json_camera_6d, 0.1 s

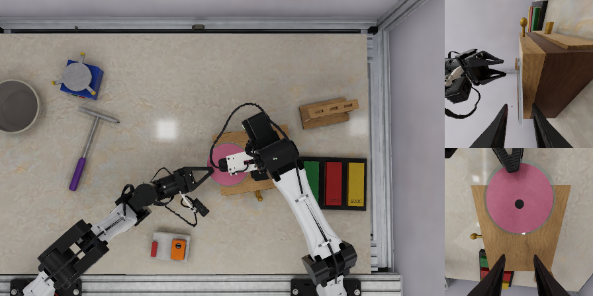R 91 31 1088, -12 7 99, -16 -99 5, 43. L -35 62 1140, 94 -35 3, -2 5 100, 36. Camera 1230, 1 -5 -100
{"right": {"position": [0.091, 0.031, 1.088], "rotation": [-0.980, 0.153, -0.127, -0.160, -0.986, 0.051], "gripper": 0.043}, "left": {"position": [-0.035, 0.062, 1.140], "rotation": [0.353, 0.935, -0.038, -0.015, 0.046, 0.999], "gripper": 0.036}}

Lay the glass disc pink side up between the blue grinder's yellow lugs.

{"right": {"position": [0.091, 0.031, 1.088], "rotation": [-0.980, 0.153, -0.126, -0.160, -0.986, 0.052], "gripper": 0.043}, "left": {"position": [-0.035, 0.063, 1.140], "rotation": [0.352, 0.935, -0.039, -0.015, 0.047, 0.999], "gripper": 0.000}}
